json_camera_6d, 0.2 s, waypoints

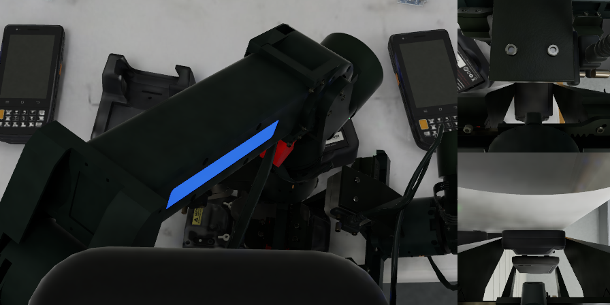R 81 87 912, -88 11 46, -15 86 -49, 68. L 52 65 878, -2 50 87, -13 86 -50, 55. Camera 849, 0 -50 -87
{"right": {"position": [0.081, 0.087, 0.912], "rotation": [0.448, 0.498, 0.743, -0.145, 0.860, -0.489], "gripper": 0.068}, "left": {"position": [0.052, 0.065, 0.878], "rotation": [0.992, 0.122, -0.044, -0.128, 0.859, -0.496], "gripper": 0.055}}

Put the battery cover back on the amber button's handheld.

{"right": {"position": [0.081, 0.087, 0.912], "rotation": [0.448, 0.498, 0.743, -0.145, 0.860, -0.489], "gripper": 0.027}, "left": {"position": [0.053, 0.066, 0.881], "rotation": [0.992, 0.120, -0.046, -0.127, 0.859, -0.496], "gripper": 0.014}}
